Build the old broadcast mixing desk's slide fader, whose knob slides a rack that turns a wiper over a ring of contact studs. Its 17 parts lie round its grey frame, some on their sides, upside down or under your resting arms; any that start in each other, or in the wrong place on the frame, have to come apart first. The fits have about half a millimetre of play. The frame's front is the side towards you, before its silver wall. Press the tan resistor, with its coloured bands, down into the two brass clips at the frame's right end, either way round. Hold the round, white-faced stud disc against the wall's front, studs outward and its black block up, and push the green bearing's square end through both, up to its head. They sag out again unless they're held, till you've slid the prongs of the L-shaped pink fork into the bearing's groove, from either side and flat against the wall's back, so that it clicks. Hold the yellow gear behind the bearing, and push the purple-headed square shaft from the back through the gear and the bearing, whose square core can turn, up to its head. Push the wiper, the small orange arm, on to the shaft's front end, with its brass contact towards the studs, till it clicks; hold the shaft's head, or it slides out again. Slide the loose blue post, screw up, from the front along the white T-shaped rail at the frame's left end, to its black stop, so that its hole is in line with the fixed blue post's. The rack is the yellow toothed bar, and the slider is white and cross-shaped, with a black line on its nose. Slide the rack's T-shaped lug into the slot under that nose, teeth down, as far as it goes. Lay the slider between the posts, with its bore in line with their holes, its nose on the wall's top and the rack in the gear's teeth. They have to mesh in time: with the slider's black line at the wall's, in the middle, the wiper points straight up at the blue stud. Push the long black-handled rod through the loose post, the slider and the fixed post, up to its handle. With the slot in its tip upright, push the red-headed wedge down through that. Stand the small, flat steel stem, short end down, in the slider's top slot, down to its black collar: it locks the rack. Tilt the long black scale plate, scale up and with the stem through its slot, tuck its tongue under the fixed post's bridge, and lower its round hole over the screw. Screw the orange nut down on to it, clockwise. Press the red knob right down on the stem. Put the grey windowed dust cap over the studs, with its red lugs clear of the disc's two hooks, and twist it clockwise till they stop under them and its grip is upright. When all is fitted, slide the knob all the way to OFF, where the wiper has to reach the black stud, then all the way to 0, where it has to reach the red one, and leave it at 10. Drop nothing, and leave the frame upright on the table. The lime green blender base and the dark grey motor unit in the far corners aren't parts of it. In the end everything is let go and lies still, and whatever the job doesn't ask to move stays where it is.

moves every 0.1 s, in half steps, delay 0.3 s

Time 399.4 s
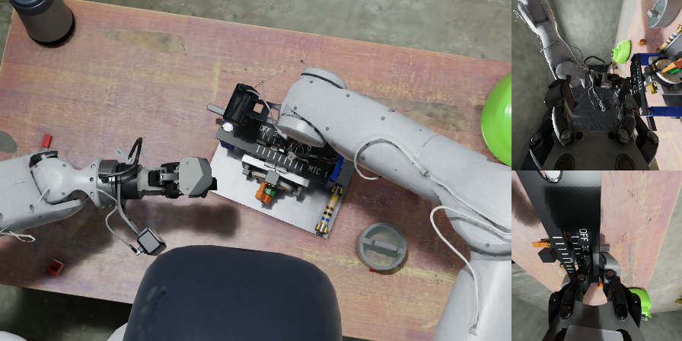C581 R518792317485598514539493592011e573688267 L487754286600500500500600501078e374699258

R500506500497500495491
R498504500
hold
hold
hold
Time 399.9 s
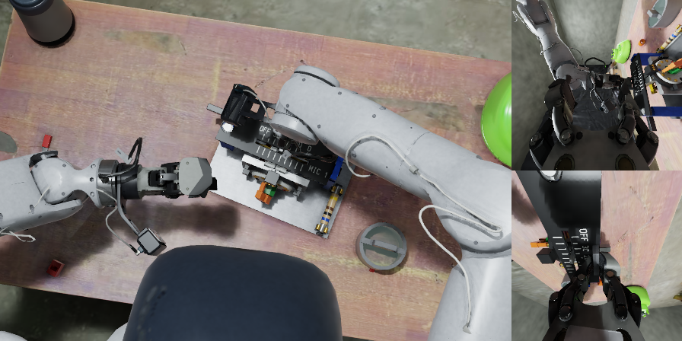C581 R518793317489599512539493592011e570688268 L487754286600500500500600501078e374699258

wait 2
R500504500500500498491
R500506500499500496491
R500508500497500495491
R500508500497500495491
R500508500499500494491
R500508500499500494491
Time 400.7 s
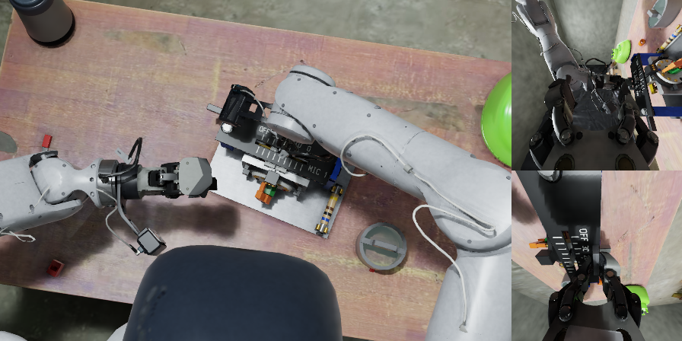C581 R518794317492599511539493592011e568689269 L487754286600500500500600501078e374699258

R500506500
hold
hold
hold
R500502500500500500514
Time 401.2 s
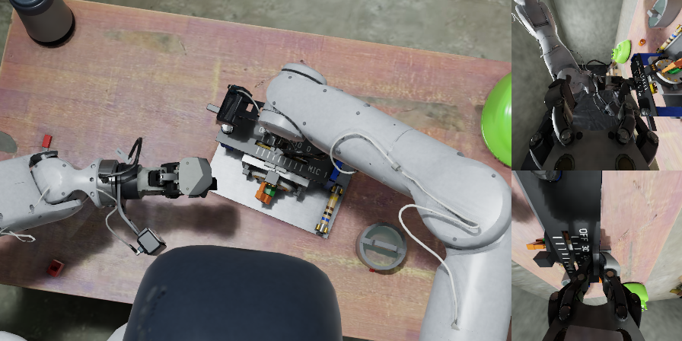C581 R518795317495599510538493592011e566690269 L487754286600500500500600501078e374699258

R500502500500500500508
R500500498500500500505
R500500498
hold
hold
R500486498
